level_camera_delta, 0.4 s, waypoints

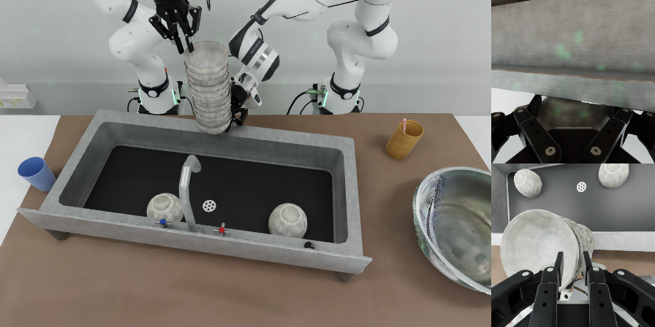R -147 478 709, 22 93 -30, -95 27 13, 26. L -90 759 697, -47 10 -88, 88 1 -47, 85. Camera 895, 1 81 58, 100 -2 0

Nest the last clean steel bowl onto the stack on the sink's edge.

R477457521500500499501 L500500500500500500496
